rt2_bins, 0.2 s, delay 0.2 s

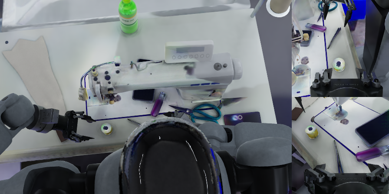R 203 -22 41, 35 49 -80, 71 -69 -12, 100. L 203 194 76, -10 -63 -77, -99 16 -1, 58. Camera -5 31 1259, 25 -3 -97, -10 -99 0

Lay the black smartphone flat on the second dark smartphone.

0 132 128 129 125 131 122 0 127 133 133 126 128 128 109
